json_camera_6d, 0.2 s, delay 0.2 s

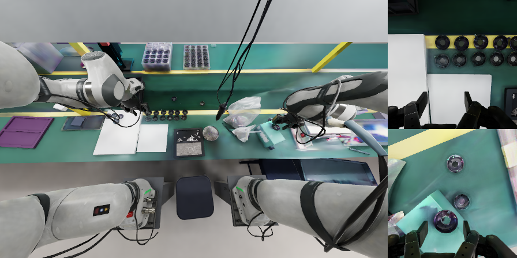R 526 -14 675, -2 41 91, 94 31 -12, 62. L -321 -90 663, 0 41 91, 100 -2 1, 65. Camera 718, 1 -41 -91
{"right": {"position": [0.526, -0.014, 0.675], "rotation": [0.333, -0.856, 0.394, 0.943, 0.310, -0.123], "gripper": 0.062}, "left": {"position": [-0.321, -0.090, 0.663], "rotation": [-0.019, -0.913, 0.406, 1.000, -0.016, 0.011], "gripper": 0.065}}

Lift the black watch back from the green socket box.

{"right": {"position": [0.526, -0.012, 0.687], "rotation": [0.331, -0.859, 0.392, 0.944, 0.307, -0.124], "gripper": 0.058}, "left": {"position": [-0.321, -0.090, 0.663], "rotation": [-0.019, -0.913, 0.408, 1.000, -0.016, 0.011], "gripper": 0.065}}
